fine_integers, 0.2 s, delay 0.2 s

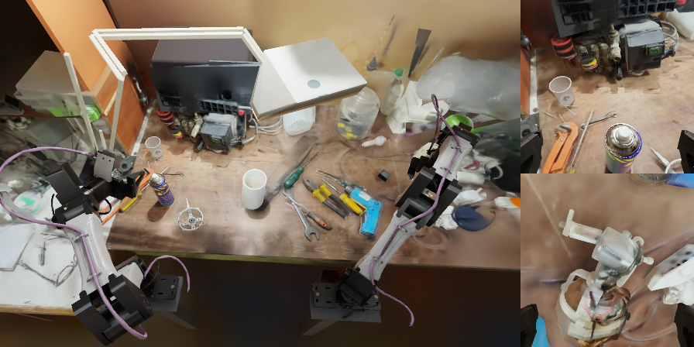R 375 -608 127, 4 -13 -99, -41 -91 10, 89. L 273 357 276, 87 -29 -40, -32 -95 -2, 89. Camera -187 -48 986, 55 2 -84, 5 -100 1
37480,-60767,12723,29551,-6359,1012,8889,27324,35693,27585,24622,-4196,16192,8914

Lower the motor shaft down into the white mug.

37829,-61151,8819,29676,-6496,523,8960,27312,35667,27567,24615,-4198,16189,8958
